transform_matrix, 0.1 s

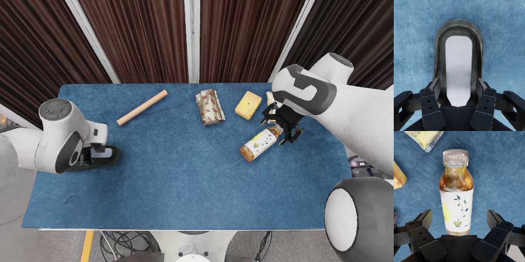R 540 -253 98, -25 28 -93, -76 -65 0, 82. L 440 398 69, -2 16 -99, -99 -12 0, 54. Camera 199 -8 883, 39 3 -92, 6 -100 -1
right matrix: 0.598 -0.763 -0.246 0.540 -0.708 -0.647 0.284 -0.253 -0.375 0.004 -0.927 0.098; gripper: 0.082
left matrix: 0.116 -0.993 -0.015 0.440 -0.980 -0.117 0.163 0.398 -0.164 -0.004 -0.986 0.069; gripper: 0.054

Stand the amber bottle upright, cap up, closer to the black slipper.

right matrix: 0.598 -0.763 -0.246 0.540 -0.708 -0.646 0.284 -0.253 -0.376 0.004 -0.927 0.098
left matrix: 0.130 -0.991 -0.018 0.444 -0.978 -0.131 0.162 0.389 -0.163 -0.004 -0.987 0.104
